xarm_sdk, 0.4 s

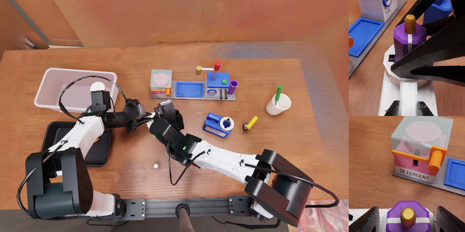R 343 75 122, 84 22 -49, 26 -97 1, 48. L 327 134 110, 23 -85 -47, -97 -26 0, 14. Camera 68 36 801, 35 0 -94, -3 -100 -1
right.set_servo_cartesian([343.2, 75.2, 122.2, 179.0, -60.6, 16.0])
right.set_gripper_position(433)
left.set_servo_cartesian([326.7, 134.0, 110.3, -180.0, -61.8, -75.1])
left.set_gripper_position(126)

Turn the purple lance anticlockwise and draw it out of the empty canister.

right.set_servo_cartesian([343.2, 75.4, 122.3, 179.1, -60.6, 15.9])
right.set_gripper_position(0)
left.set_gripper_position(0)
